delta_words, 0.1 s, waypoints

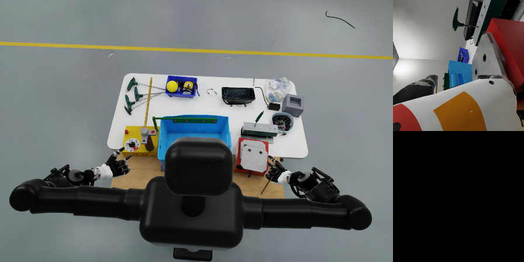R 374 1092 465, -30 13 95, 14 99 -9, 57, tips -41 116 188, -41 188 202, -47 126 145, -65 132 133, -87 137 128. L -302 1012 464, 55 -15 82, 11 99 11, 89, tips 33 80 192, 34 197 203, 41 119 149, 61 124 139, 84 127 136. Camera 1284, 1 87 50, 100 -2 0

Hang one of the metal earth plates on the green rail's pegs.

R right 8 down 18 near 20 cw 4 tipleft 1 close 14t500503499i499497501 L right 1 open 6t500501500i500499500
